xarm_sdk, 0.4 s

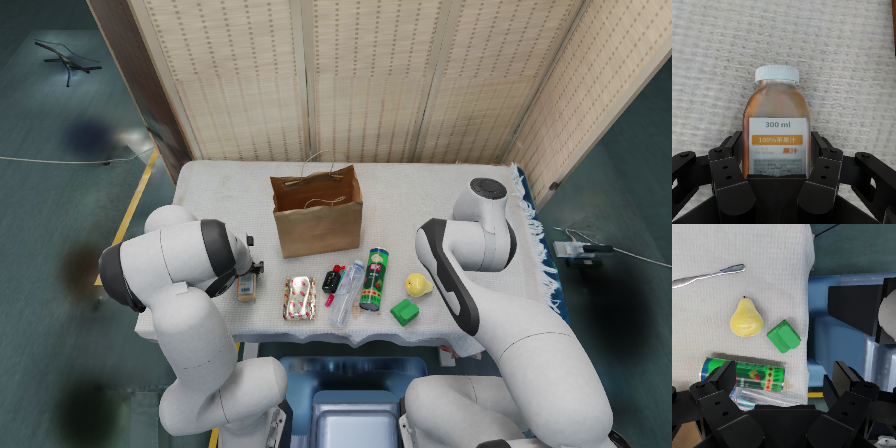R 326 -245 306, -4 3 -100, -100 2 4, 85. L 432 335 24, 23 3 -97, 13 -99 0, 57. Camera -131 27 1205, 55 1 -84, 4 -100 1
right.set_servo_cartesian([326.3, -244.9, 306.4, 177.8, 1.6, -91.3])
right.set_gripper_position(850)
left.set_servo_cartesian([432.3, 335.1, 23.5, -179.8, -13.7, 7.2])
left.set_gripper_position(573)

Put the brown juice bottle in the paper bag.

left.set_servo_cartesian([437.4, 337.4, 22.5, -179.9, -4.1, 7.3])
left.set_gripper_position(663)
